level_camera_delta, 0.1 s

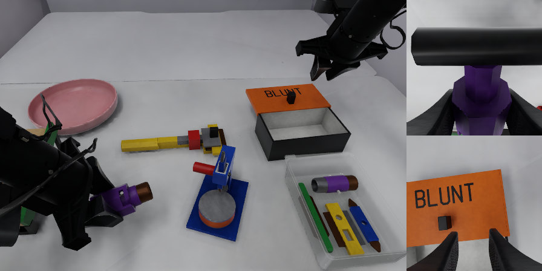R 245 285 505, -10 91 41, 99 7 7, 27. L -137 349 231, 41 89 19, -37 -3 93, 42. Camera 427, 0 67 74, 100 0 0

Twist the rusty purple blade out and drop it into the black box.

R487471487498512512528 L533472535510509487458
